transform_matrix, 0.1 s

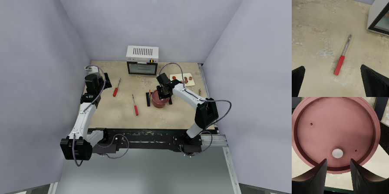R 295 -122 125, 35 9 -93, 24 -97 0, 35. L 345 310 256, 91 10 -40, 16 -98 11, 88. Camera -156 20 979, 47 -1 -88, 1 -100 2
right matrix: 0.907 0.236 0.349 0.295 0.219 -0.972 0.088 -0.122 0.360 -0.003 -0.933 0.125; gripper: 0.035
left matrix: 0.378 0.158 0.912 0.345 0.162 -0.981 0.102 0.310 0.911 0.109 -0.397 0.256; gripper: 0.088

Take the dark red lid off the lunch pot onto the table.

right matrix: 0.903 0.234 0.361 0.299 0.216 -0.972 0.090 -0.121 0.372 -0.003 -0.928 0.117; gripper: 0.036
left matrix: 0.378 0.158 0.912 0.345 0.162 -0.981 0.102 0.310 0.912 0.109 -0.396 0.256
